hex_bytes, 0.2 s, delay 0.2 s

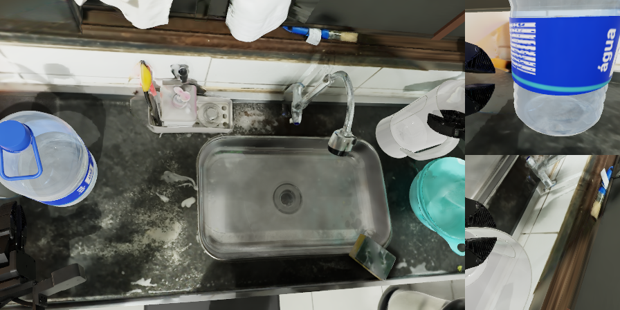R 615 631 287, -39 72 58, 84 1 55, 11. L -325 784 67, -27 32 91, 14 94 -30, 13. Camera 865, 18 95 26, 98 -19 0

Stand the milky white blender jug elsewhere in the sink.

800832806800800800FFF7F580381580A7F5826E12
